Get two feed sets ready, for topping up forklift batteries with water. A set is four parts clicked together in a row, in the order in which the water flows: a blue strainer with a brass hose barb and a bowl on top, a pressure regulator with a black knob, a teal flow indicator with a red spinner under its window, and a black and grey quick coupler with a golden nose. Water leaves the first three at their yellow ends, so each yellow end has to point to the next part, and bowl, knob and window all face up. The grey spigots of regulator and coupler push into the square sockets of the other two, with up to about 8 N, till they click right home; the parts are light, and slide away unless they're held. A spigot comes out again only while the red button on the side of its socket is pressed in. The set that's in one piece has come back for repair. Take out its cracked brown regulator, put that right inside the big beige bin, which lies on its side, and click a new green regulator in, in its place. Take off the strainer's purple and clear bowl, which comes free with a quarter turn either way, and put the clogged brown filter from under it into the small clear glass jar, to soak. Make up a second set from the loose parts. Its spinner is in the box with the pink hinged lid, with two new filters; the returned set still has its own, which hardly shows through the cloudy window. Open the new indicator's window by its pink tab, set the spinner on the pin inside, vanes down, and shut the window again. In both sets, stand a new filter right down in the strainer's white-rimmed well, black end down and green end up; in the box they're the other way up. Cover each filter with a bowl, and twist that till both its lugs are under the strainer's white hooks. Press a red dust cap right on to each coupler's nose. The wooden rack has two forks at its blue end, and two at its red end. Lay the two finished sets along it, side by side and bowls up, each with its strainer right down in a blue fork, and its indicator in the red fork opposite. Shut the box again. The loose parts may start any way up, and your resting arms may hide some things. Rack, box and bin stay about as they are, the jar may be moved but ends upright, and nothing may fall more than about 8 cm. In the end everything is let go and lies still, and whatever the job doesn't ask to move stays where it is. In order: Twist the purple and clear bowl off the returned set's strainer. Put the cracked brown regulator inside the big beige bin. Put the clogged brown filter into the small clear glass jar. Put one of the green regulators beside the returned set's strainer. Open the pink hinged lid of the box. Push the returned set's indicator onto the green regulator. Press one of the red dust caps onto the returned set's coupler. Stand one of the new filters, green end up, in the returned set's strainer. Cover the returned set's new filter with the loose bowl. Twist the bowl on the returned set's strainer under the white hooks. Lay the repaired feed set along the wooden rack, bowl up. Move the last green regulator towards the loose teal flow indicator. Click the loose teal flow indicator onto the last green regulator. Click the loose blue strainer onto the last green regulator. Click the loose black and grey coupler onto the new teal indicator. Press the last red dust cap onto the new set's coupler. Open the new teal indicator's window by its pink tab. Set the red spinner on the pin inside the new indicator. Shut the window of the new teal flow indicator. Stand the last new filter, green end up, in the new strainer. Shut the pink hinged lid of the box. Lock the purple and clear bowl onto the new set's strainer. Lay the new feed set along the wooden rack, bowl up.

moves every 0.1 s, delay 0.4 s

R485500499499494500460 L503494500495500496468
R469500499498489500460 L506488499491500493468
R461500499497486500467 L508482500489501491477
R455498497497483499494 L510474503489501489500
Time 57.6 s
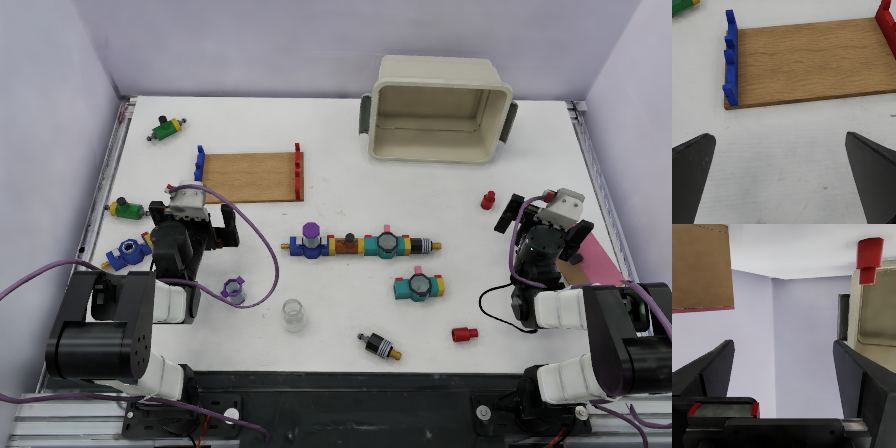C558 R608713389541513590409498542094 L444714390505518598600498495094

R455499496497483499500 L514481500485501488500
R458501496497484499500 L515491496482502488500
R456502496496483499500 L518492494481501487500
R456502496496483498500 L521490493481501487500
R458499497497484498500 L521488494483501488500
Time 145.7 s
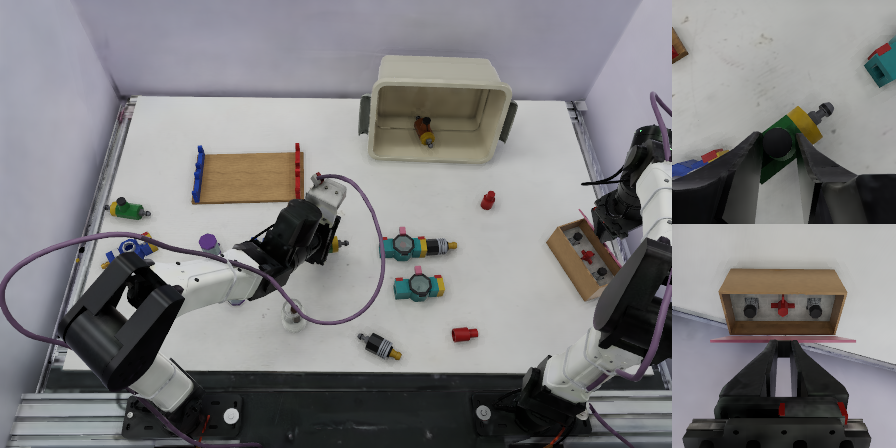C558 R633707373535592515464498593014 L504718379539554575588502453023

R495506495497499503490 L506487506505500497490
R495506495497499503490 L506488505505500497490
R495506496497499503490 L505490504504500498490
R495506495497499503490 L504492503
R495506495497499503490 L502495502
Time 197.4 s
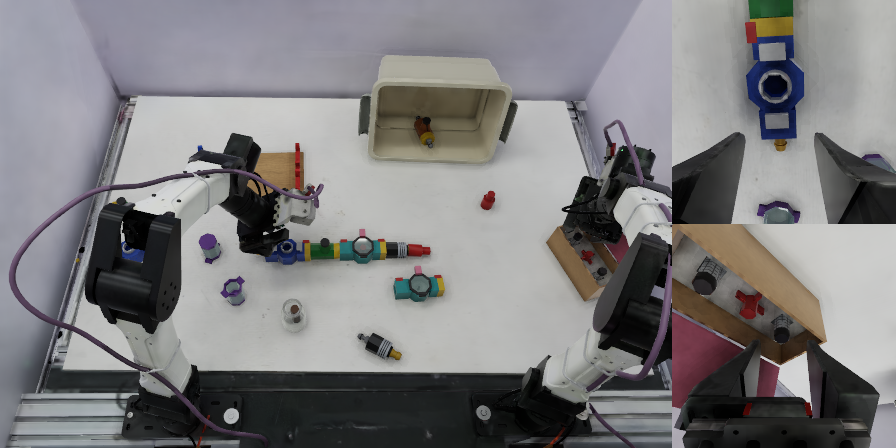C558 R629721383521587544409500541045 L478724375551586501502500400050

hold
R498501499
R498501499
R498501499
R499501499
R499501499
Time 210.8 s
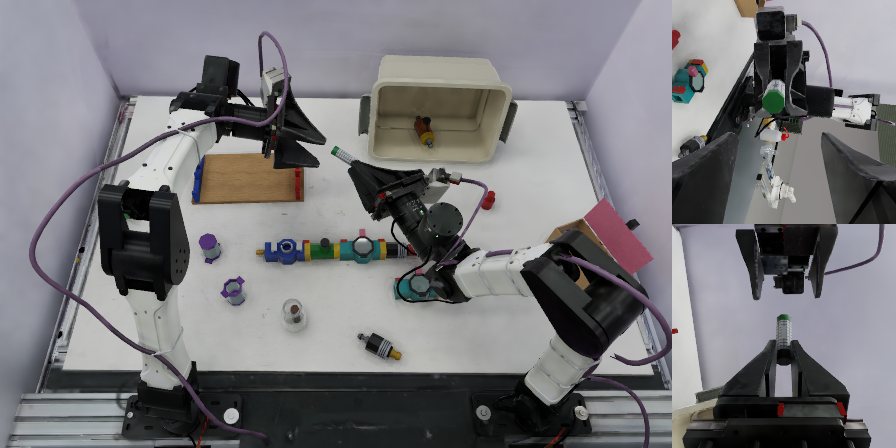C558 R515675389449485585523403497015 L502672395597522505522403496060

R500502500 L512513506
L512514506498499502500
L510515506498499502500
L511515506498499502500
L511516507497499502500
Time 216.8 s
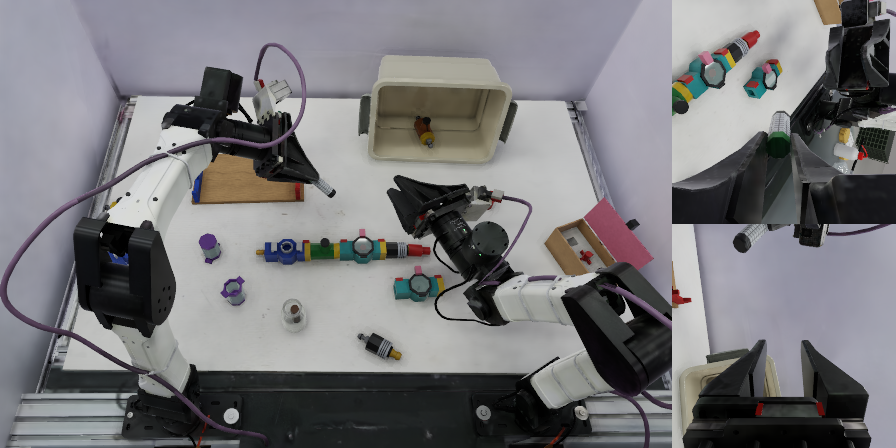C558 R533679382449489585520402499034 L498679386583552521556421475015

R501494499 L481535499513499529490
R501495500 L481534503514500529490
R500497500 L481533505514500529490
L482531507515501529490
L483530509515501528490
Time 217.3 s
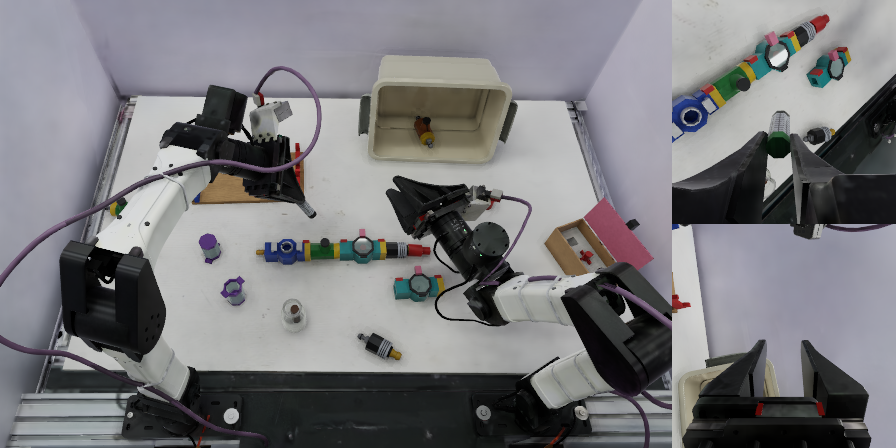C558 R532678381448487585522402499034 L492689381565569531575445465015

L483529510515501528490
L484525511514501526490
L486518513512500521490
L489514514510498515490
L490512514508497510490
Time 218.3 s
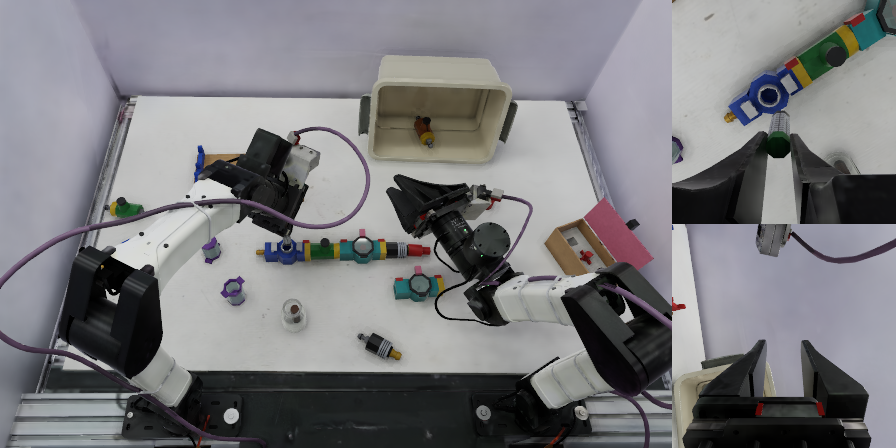C558 R533677381448486584523403498034 L486708377528586542588495452015

L498508510504498503490
L498505510504498503490
L498504509504498503490
L498503509503498503490
L498503508503498503490
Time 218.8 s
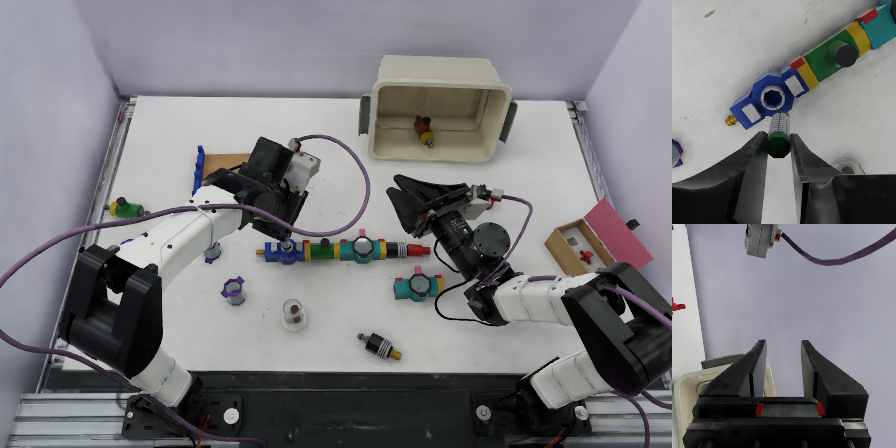C558 R532677381448486584523403498034 L485712377527586543588497452015

L498503508503498503490
L498503507502499503490
L499503505
L499504503
L500504502
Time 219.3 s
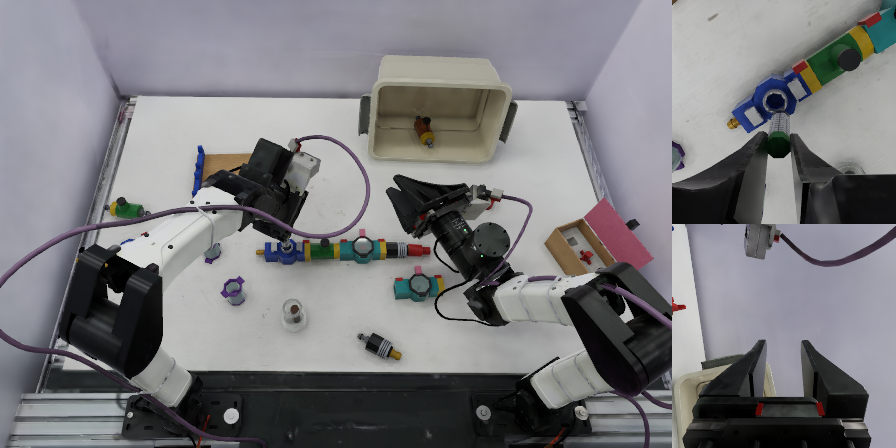C558 R532677381448486584523403498034 L485712378526585545588498452015

L501502501
hold
L501498501
L501498501
L501498501
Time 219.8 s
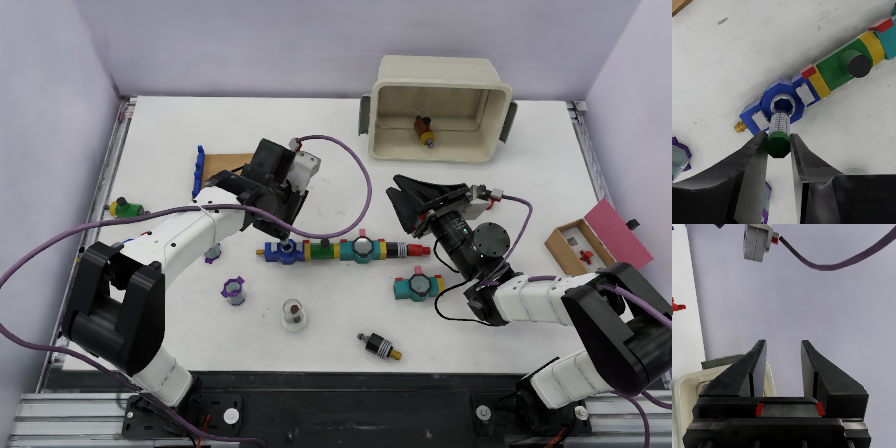C558 R532677381448486584523403498034 L484713379523586546588501453015

L501498501
L501498501
L501498501
L501498501
L501498501
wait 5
L500504499
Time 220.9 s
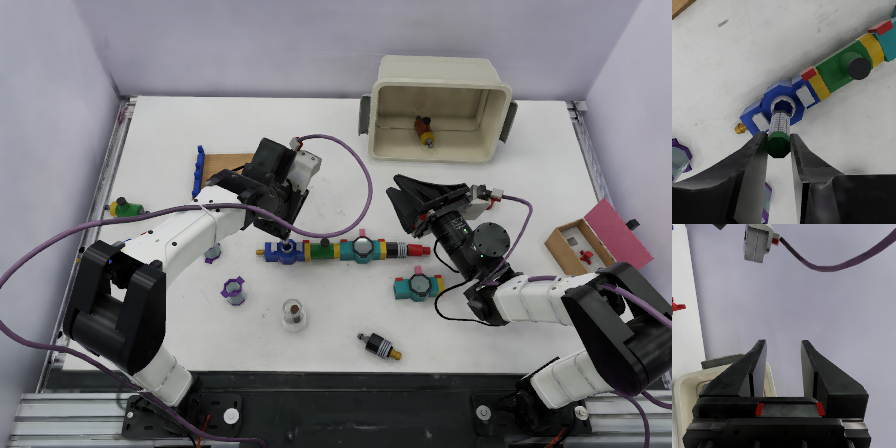C558 R532677381448486584523403498034 L485713379524585547588501453015

L500506500
L501508500
L501508500
L501507499
L500506498
L499506498
L499506497
L499506497
L499506497
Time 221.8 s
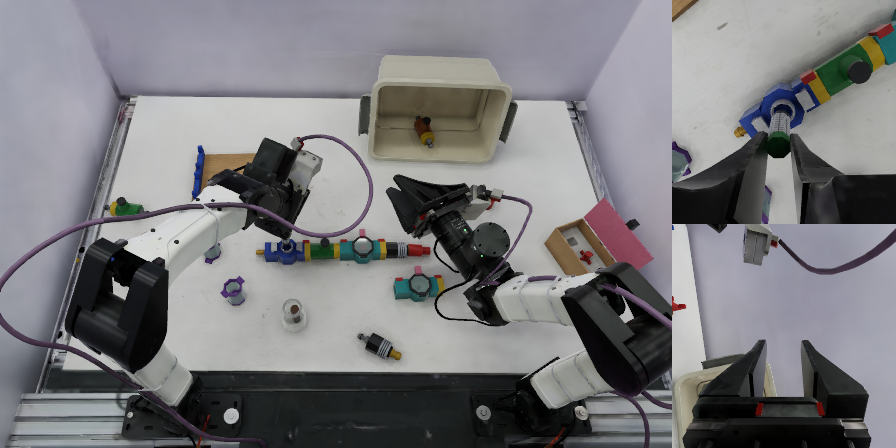C558 R532677381448486585523403498034 L485714380524585547588501453016

L499506496
L499504497
L500502498
hold
hold
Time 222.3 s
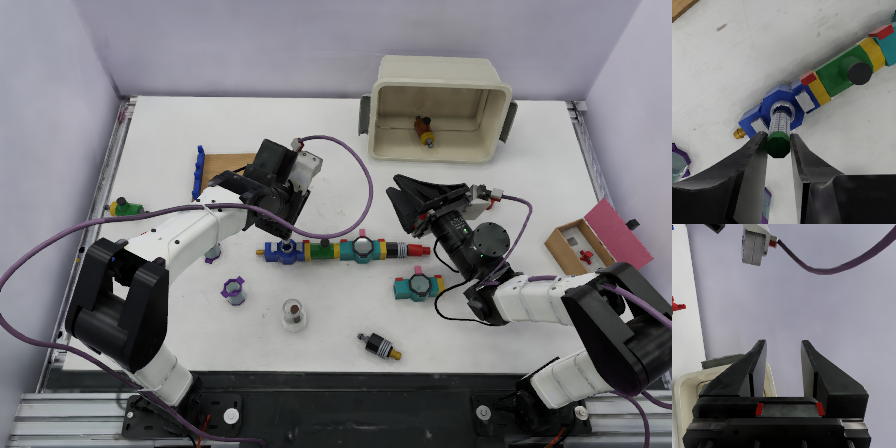C558 R532677381448486585523403498034 L485714380524585547588501453016

hold
L500502500
L500504500
L500506500
L500507500
L500509501
L500510501
L500508501
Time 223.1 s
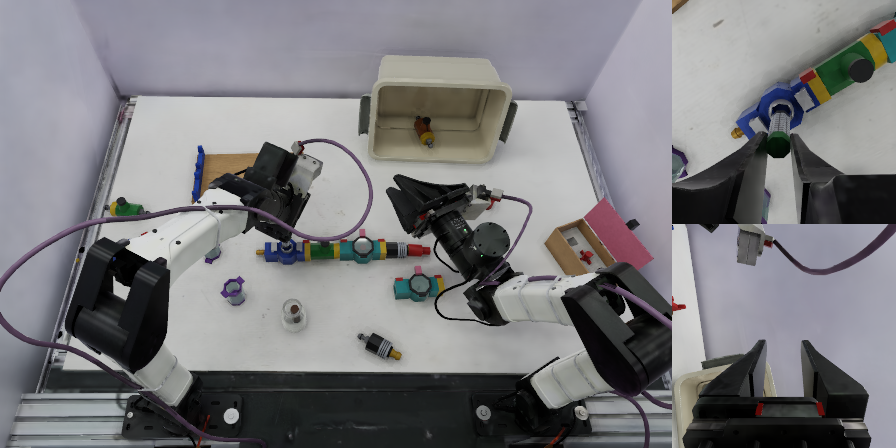C558 R532677381448486585523403498034 L485716379524585546588501452016

L500508501
L500509500
L500510500
L500510500
L500510500
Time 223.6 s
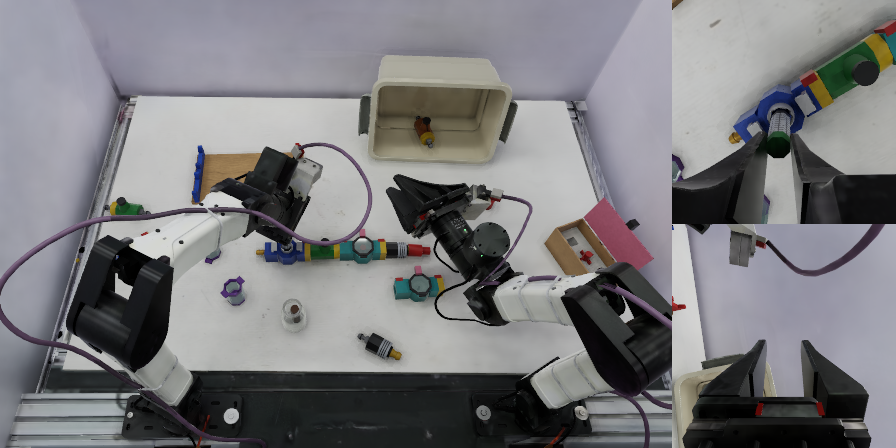C558 R532677381448486585523403498034 L485718379524585547588501452016

L500509500
L500507500
L500505500
L500503500
L500502500
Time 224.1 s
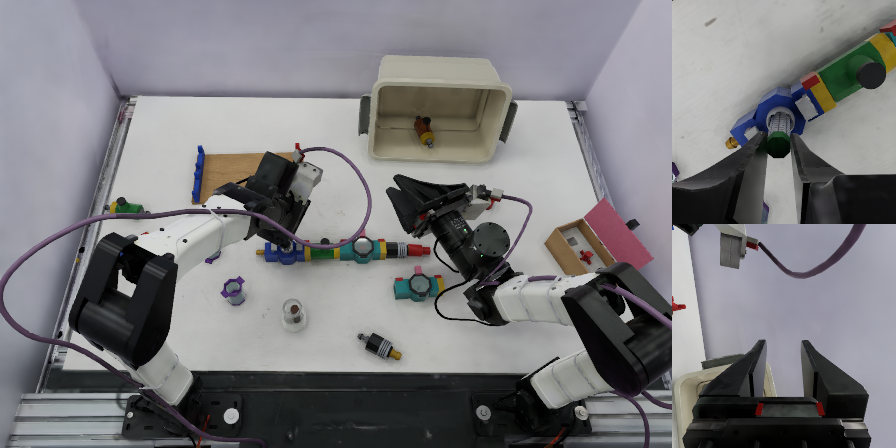C558 R532677381448486585523403498034 L485722379524585547588501452016

L499502499
L499502499
L499502499
L499502499
L499502499
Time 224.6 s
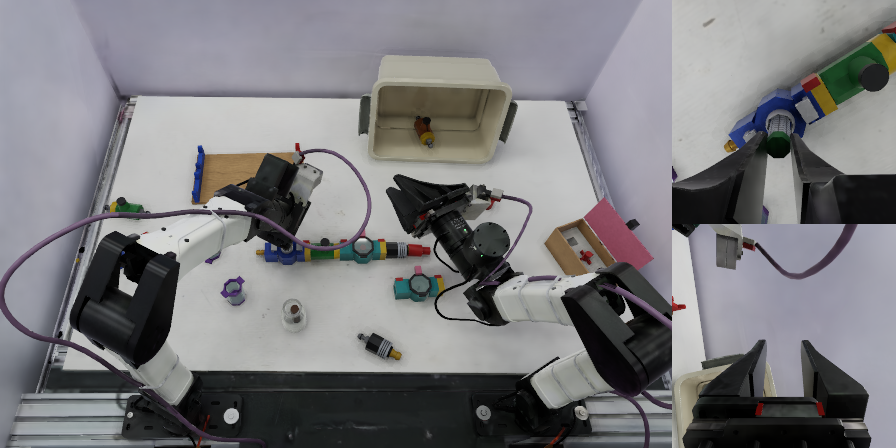C558 R532677381448486585523403498034 L485722380524585547588501452016

L499502499
L499502499
L499502499
L499502499
L499502500
L499502500
L500500500
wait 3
L500500500500500500540
L500500500500500500540
L500500500500500500540
L501496501501500499509
L501494502502500499505
L501494502
L501494502
L501494502
L501494502
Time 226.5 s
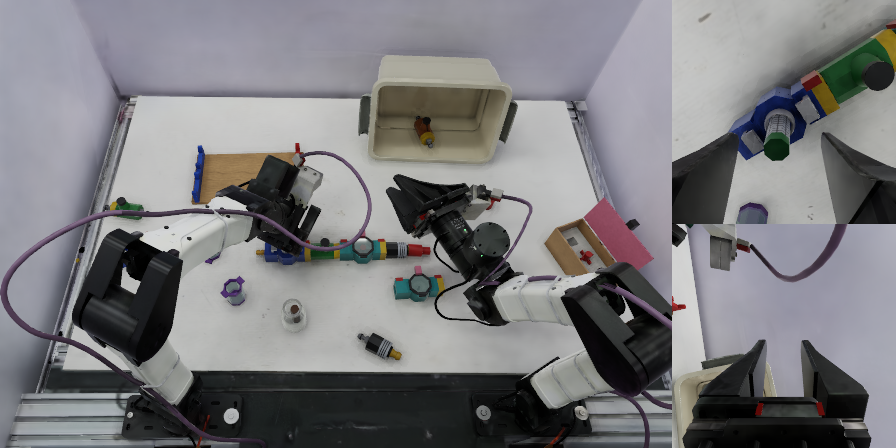C558 R532677381448486585523403498034 L485724379523586545588501452060

L498479499
L495463496501502499500
L485459486501505499500
L477462479501507500500
L471475471499509500500
L466491465496511502500
L465506459494512503500
L467511459493513503500
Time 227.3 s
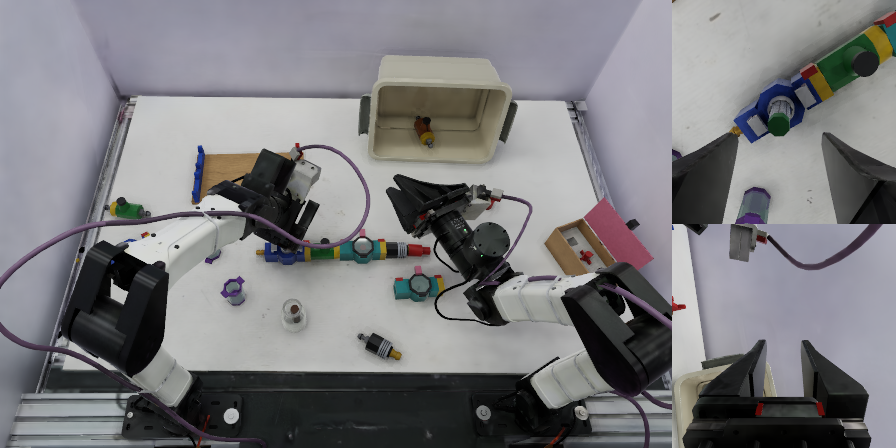C558 R532677381448486585523403498034 L484715378525584548587502451060

L469514460494514502500
L473514465496514500500
L477517469496513500500
L483517473496512500500
L492512481496510500500
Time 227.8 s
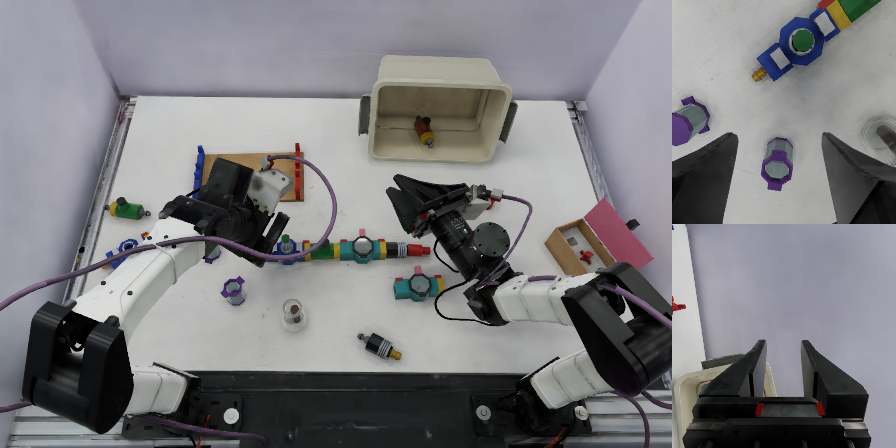C558 R532677381448486585523403498034 L471710367528584547584503445060

L496513486496509499500
L498515489496507499500
L498517490496506499500
L499515492497505498500
L500512495499504498500
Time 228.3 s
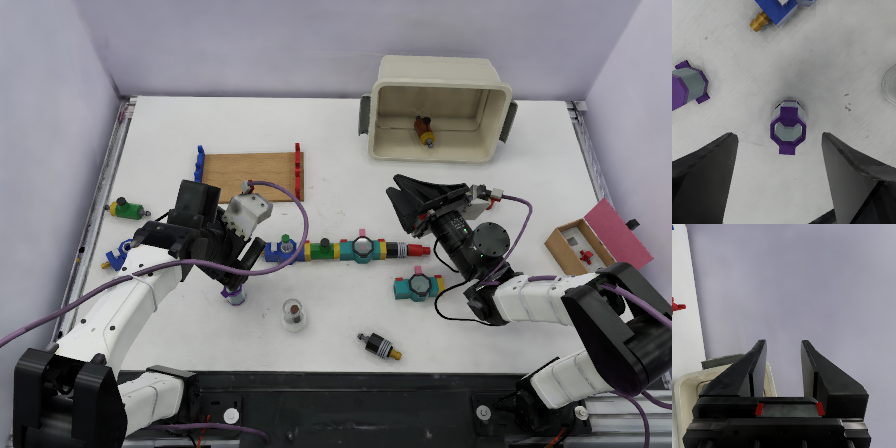C558 R532677381448486585523403498034 L463714358531585543578504437060

L500510497500504498500
L500510497500504498500
L500509498500504498500
L500507499500503498500
L502505499500503498500
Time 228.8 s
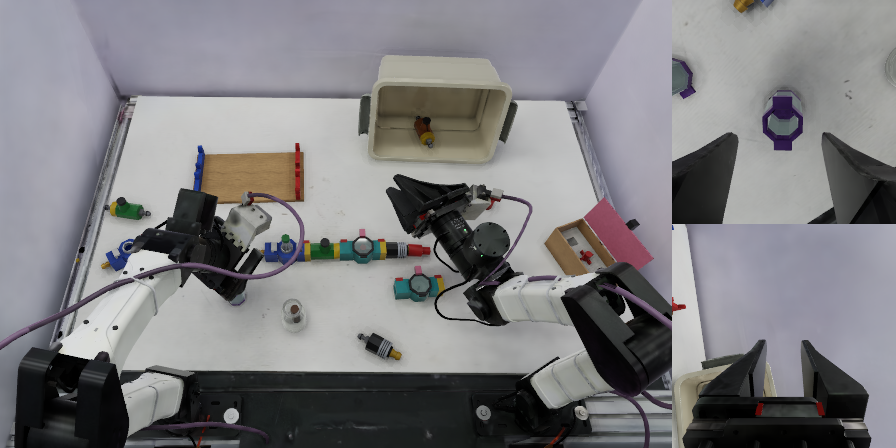C558 R532677381448486585523403498034 L461719355531586539576502435060

L502503500500503497500
L502502499500503497500
L502502499499503498500
L503502498499503498500
L503502498499502498500
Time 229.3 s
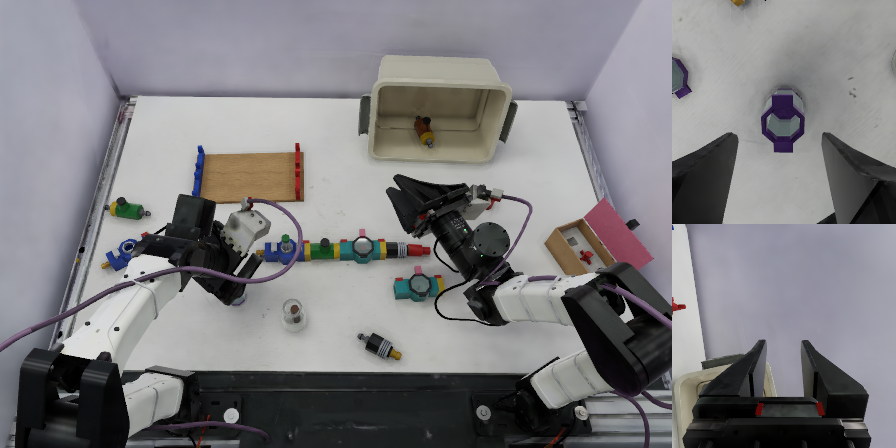C558 R532677381448486585523403498034 L461721354531586540575503434060

L502503498
L500502499
L500502500
hold
hold
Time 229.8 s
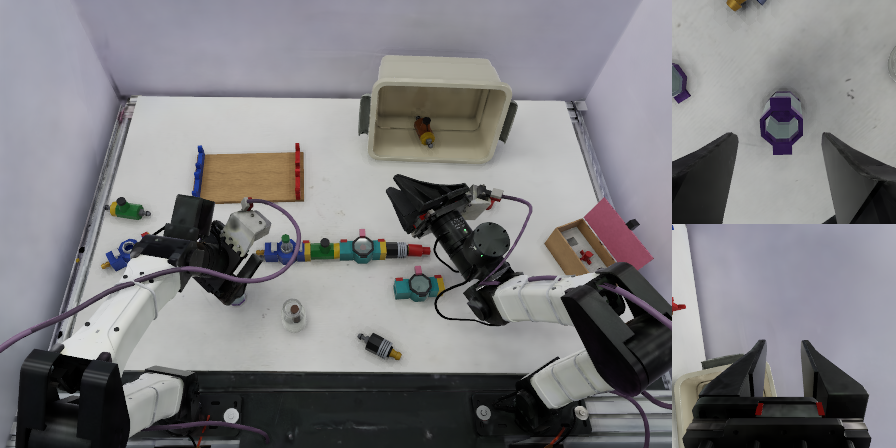C558 R532677381448486585523403498034 L461721354534585539574502433060

hold
L500508500
L500514500499501501500
L500517500
L500513501
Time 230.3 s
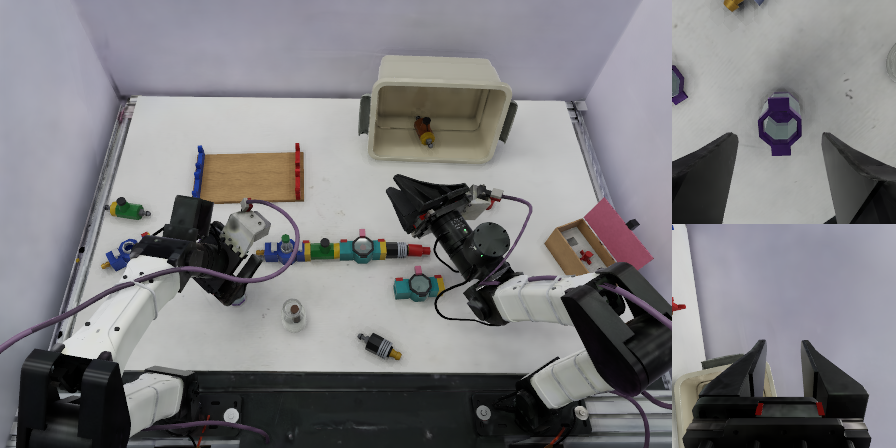C558 R532677381448486585523403498034 L461721354535585539574501433060

L501509503
L501507503
L501508502
L500509502
L500509502
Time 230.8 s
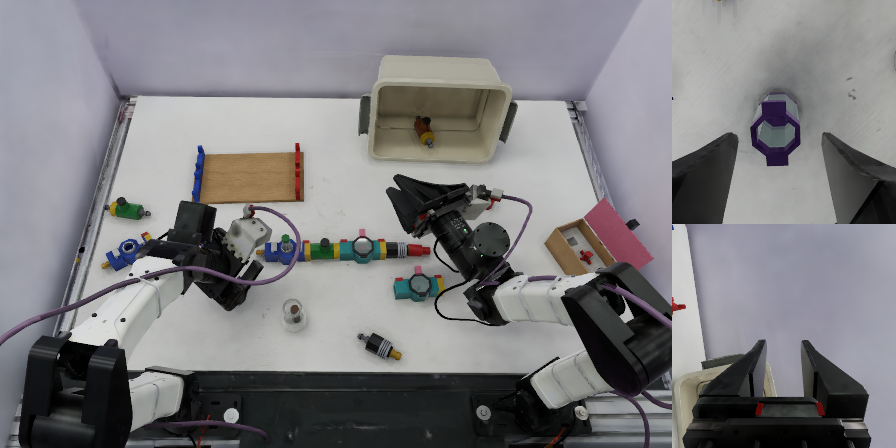C558 R532677381448486585523403498034 L461726353534586537574499432060

L501508502
L501505502
L501502502
hold
hold
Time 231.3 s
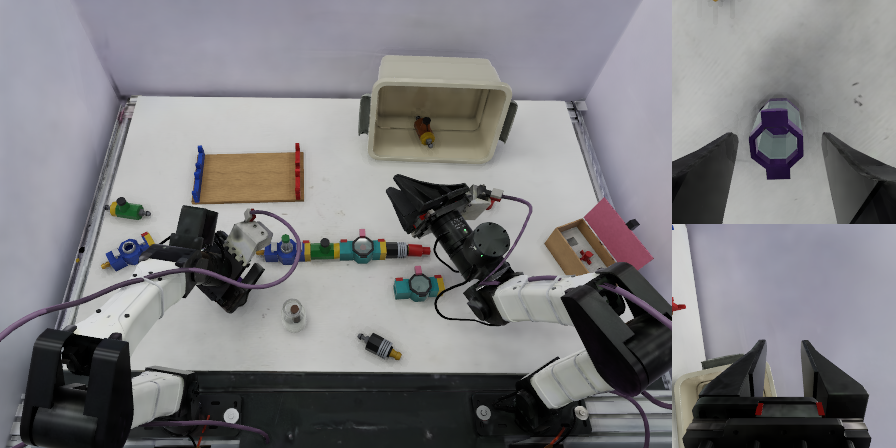C558 R532677381448486585523403498034 L461730354535586537573500432060

hold
hold
hold
R501500500500500500540 L499501499500500500460
R500501500500500500540 L499500500500499500460
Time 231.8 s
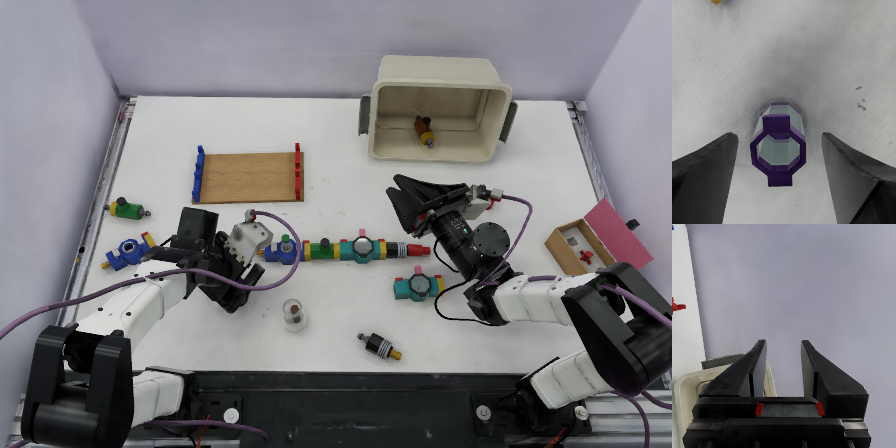C558 R532677381448486585523403498034 L461730354535586538573500432060

R500500500500500500532 L499500500500500500460
R500500500500500500505 L500500500500500500467
L500499500500500500467
L500499500500500500467
hold
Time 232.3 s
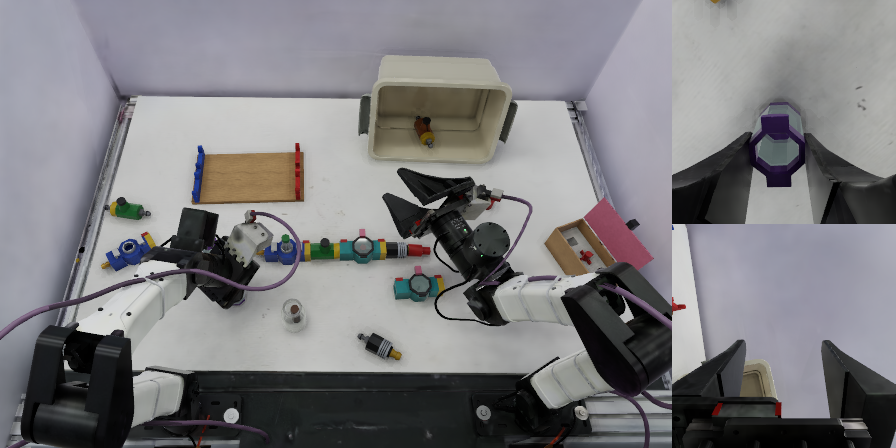C558 R532677381448486585523403498074 L461731354535586538573500432034

hold
R501499500496496494500 L500485500
R502497500493491488500 L500471500
R503496499491488485500 L506457502505501500490
R503498498490487483500 L512446506511503499490
R498513496488486482500 L514449506513503499490
R496524496485485481500 L517452504513503498490
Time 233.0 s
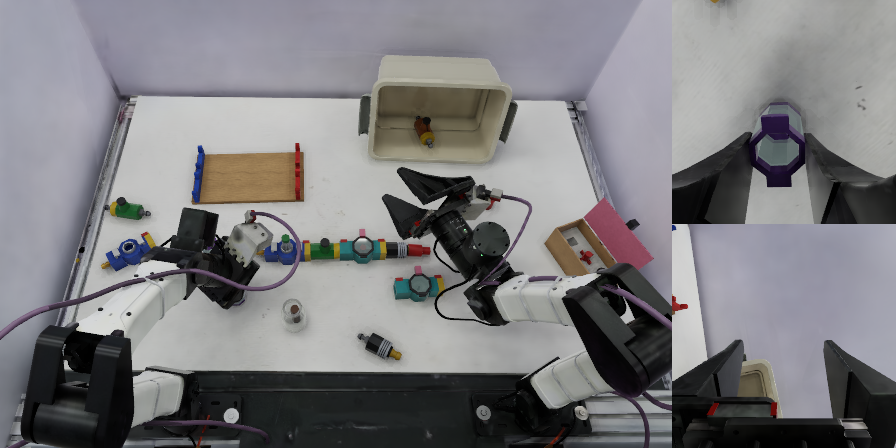C558 R532677381447488584522402500077 L461730354535586537573500432034

R498525495484485483500 L517455506513502498490
R500519494485485484500 L519453508515502497490
R502513492487484486500 L522450510517502496490
R502510491487483487500 L524448512518501494490
R503510490487483488500 L525448514518501494490
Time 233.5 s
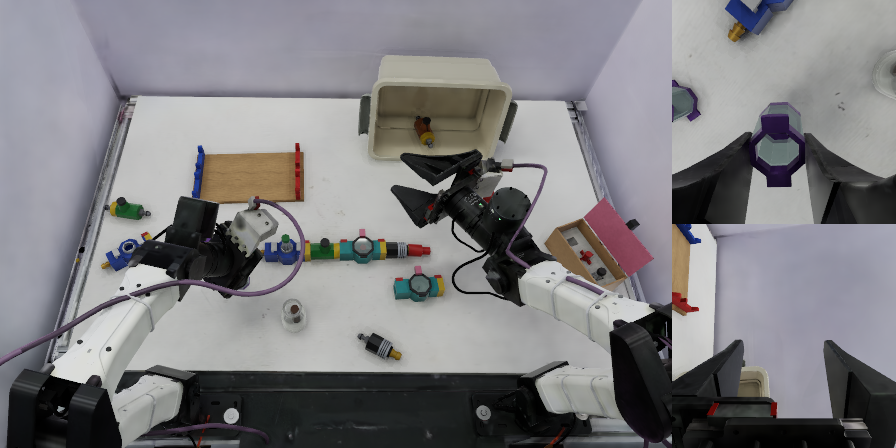C558 R534672383436504576506401510077 L467713355539579547569508428034

R503512490486482490500 L528447517519501492490
R503516490485482492500 L530446520521501491490
R503519491483482494500 L532445521522500489490
R504518489483481495500 L534444522522500487490
R504513489484481497500 L537443523523500486490
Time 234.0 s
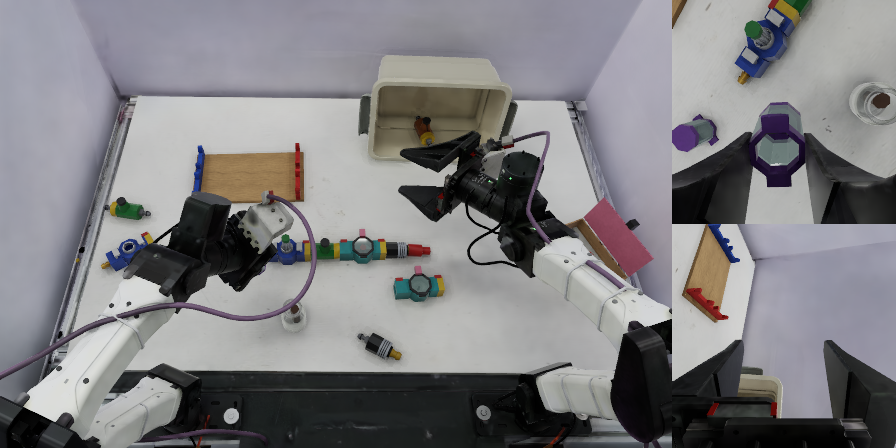C558 R535670383427519566492402520077 L475701355546571554564517425034

R505510488485481498500 L537443524522500485490
R505510487484481501500 L540445524522500484490
R506510486484482503500 L542447525521500483490
R506509486484483505500 L543448525521501482490
R507508486484483507500 L545450525521501480490
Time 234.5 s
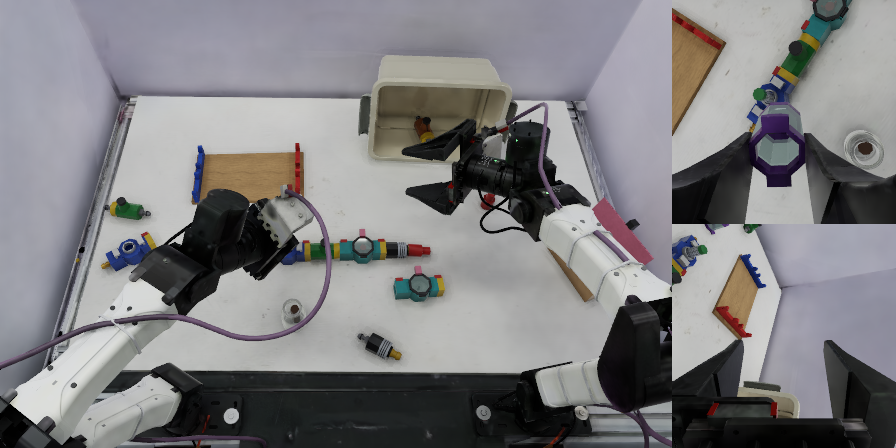C558 R536671383418532548482407532077 L487691358555556562560525424034

R507505487485483509500 L546452524521501479490
R507503487485484510500 L545457522519501479490
R507502487485485513500 L545463520518502479490
R507500486486486515500 L544467520517501479490
R507499487487488515500 L541468518516501479490
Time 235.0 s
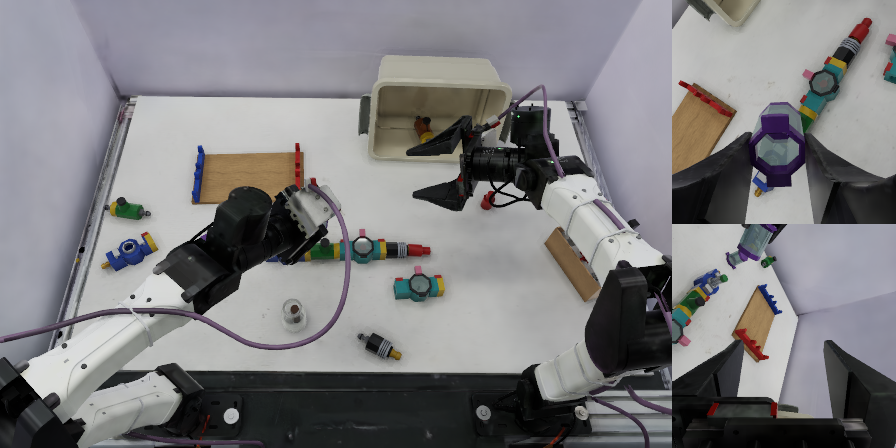C558 R538672382411535529479412542077 L502681364565537566559530425034

R506498489490490513500 L530468514513500481490
R501496491492492511500 L524467511512500482490
R498496492494494509500 L520468510511500483490
R497497494495495508500 L521472508510500484490
R497499496495496507500 L519478507508501486490
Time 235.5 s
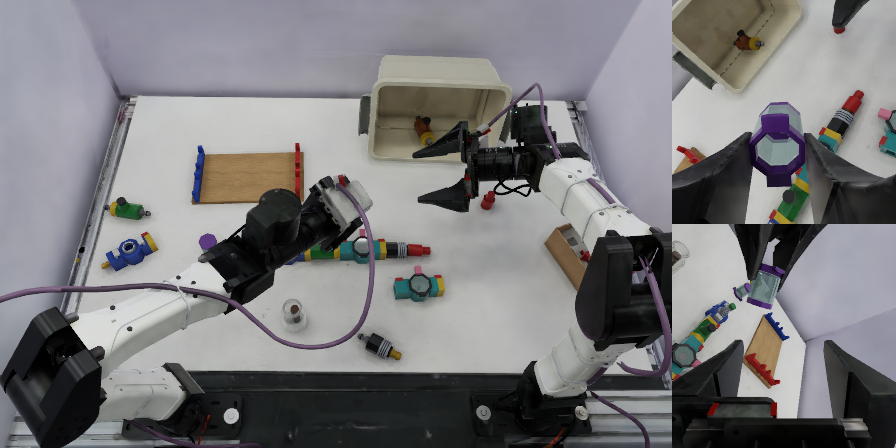C558 R540673381405528513482416552077 L519678369574518565559532425034

R496502495494496506500 L516478505507500487490
R495504494493495506500 L512477504507500488490
R495504493493495506500 L511478503507500488490
R496505493493495505500 L511479503506500489490
R496506494493496505500 L511481503505500490490
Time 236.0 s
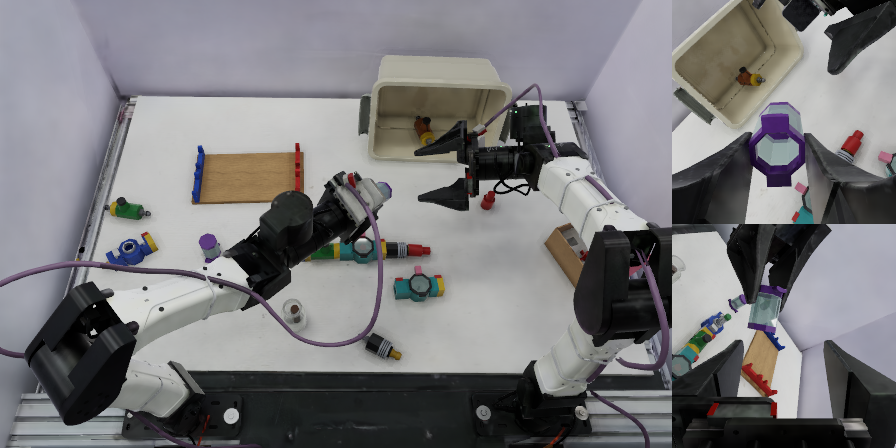C558 R540671381403523510486416553077 L526675373576504564560531427034

R497506494493496505500 L510482502505500491490
R497506494494496504500 L507481501504500491490
R498505494494496504500 L504479501504499492490
R499505494494496504500 L502479501504499492490
R499505494494496504500 L502481501503499493490
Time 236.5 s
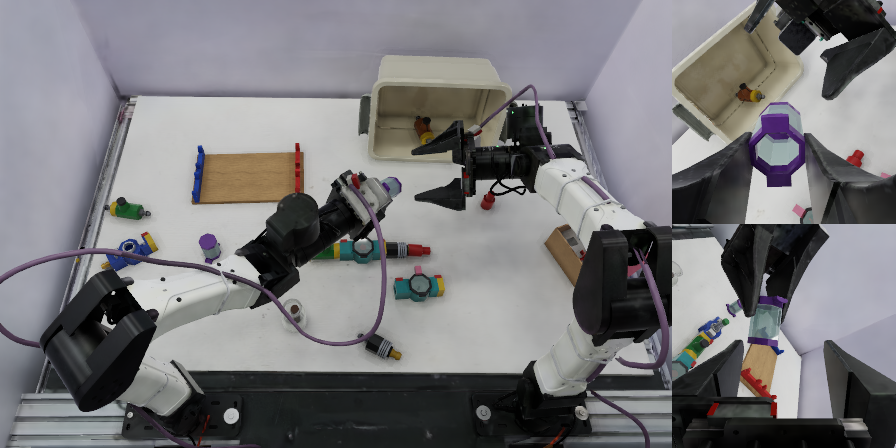C558 R539671381403521508487417554077 L530674374577498563561531427034

R499505494494496504500 L502481501503499493490
R500505495495497503500 L502484500502499494490
R500503496497498502500 L501487501502499496490
R500501497 L500491501501499497490
L500493502
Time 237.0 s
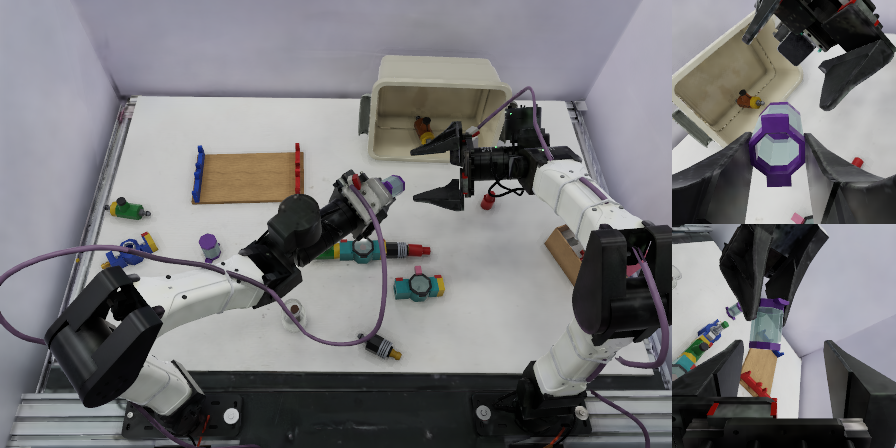C558 R538672380402519507488417555077 L530673374577495563561530427034

L500495502
L500496501
L500497501
hold
hold
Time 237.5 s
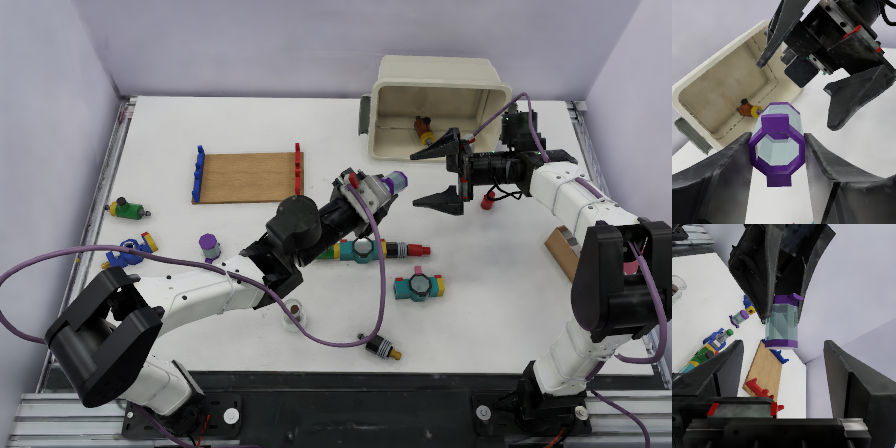C558 R538673379402517504488419558077 L531670373577491563563528428034

hold
hold
hold
R497499500
R494500501
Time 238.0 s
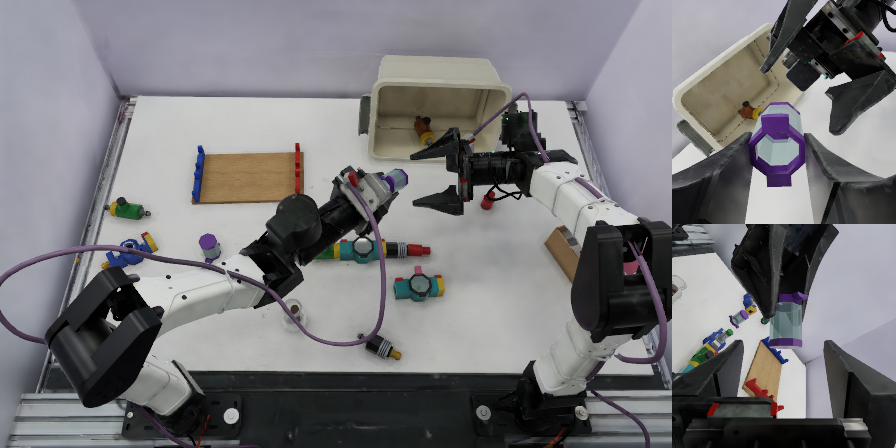C558 R538673379402517504488419558077 L531669374577490563563528428034

R494500501
R493499502
R493499503500501499500
R494500503
R493501504
R492502505
R493503505501502498500
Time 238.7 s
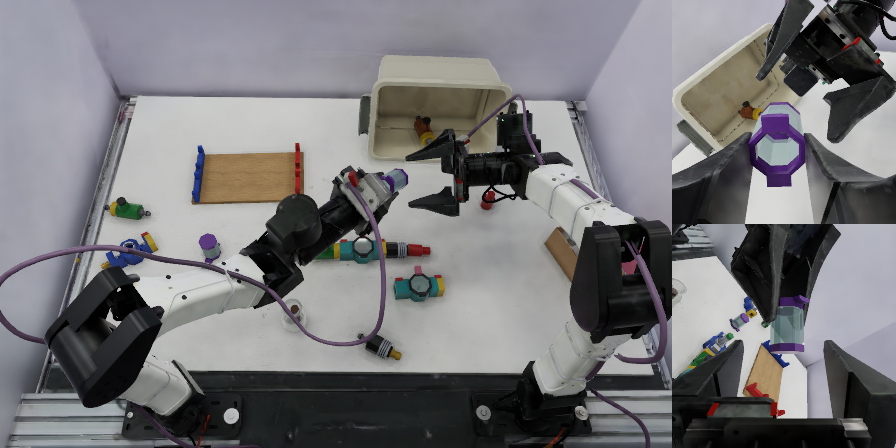C558 R536673379401516502488420558077 L531669374577490563563528428034

R493503505501503498500
R493503506501503498500
R494504506501503498500
R493503506501503498500
R492503507501503498500
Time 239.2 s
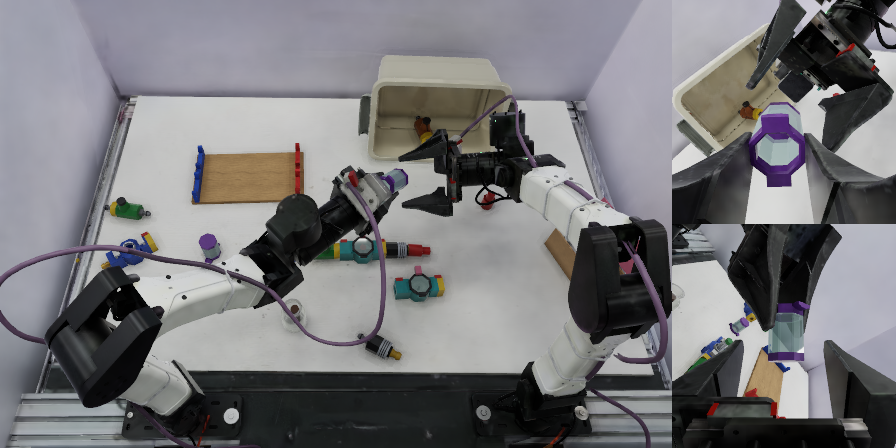C558 R533673378401516501487420558077 L531669374577490563563528428034

R493504507501503498500
R495503507501503498500
R498504507501503498500
R500505507500504498500
R500505507500503498500
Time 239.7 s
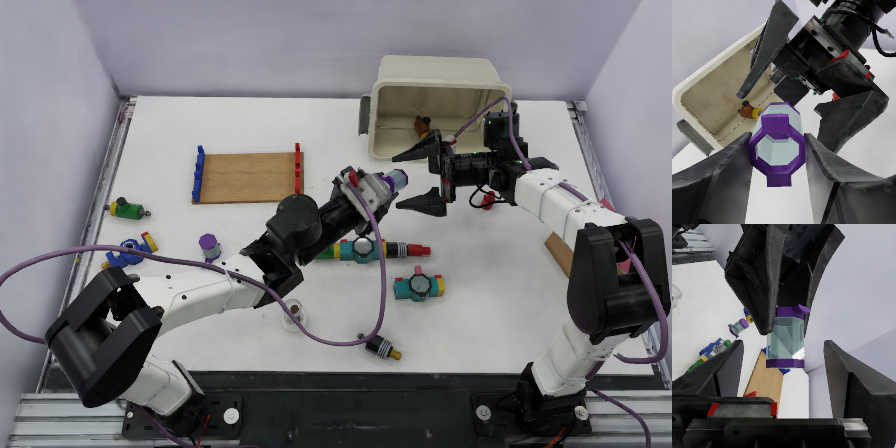C558 R530673378401516500487420558077 L531669374577490563563528428034

R500505506500503498500
R500503505500503498500
R500503505
R500502503
hold
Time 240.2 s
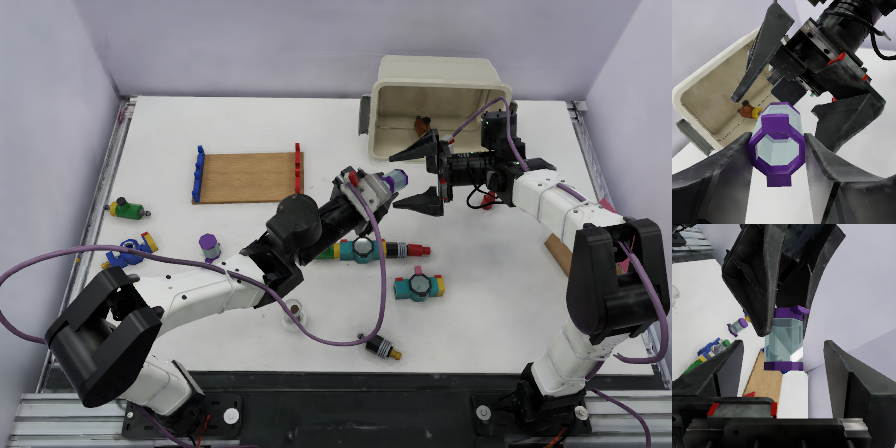C558 R530673378401517502487419558077 L531669374577490563563528428034

hold
R500500500500500501460
R500500500500499501460
R500500500500499501460
R501500499500499500462
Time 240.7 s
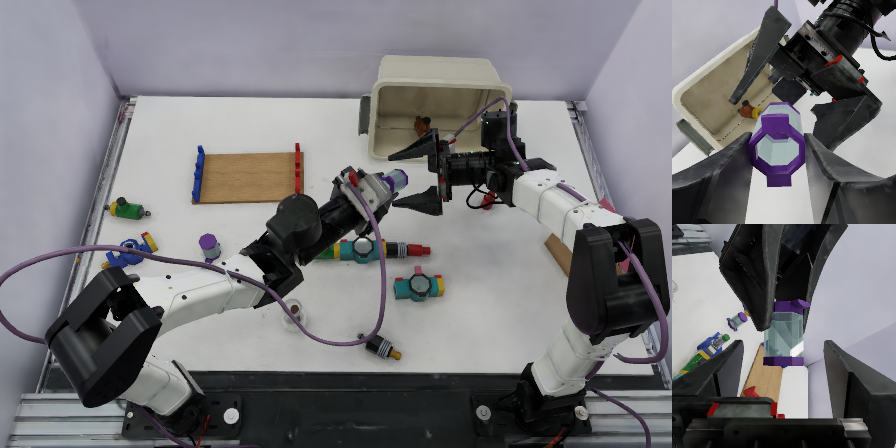C558 R530674379402518504487420558077 L531669374577490563563528428034

R501499499500499500466
R501499499500499500468
R501499499500499500468
R501499499500499500468
hold
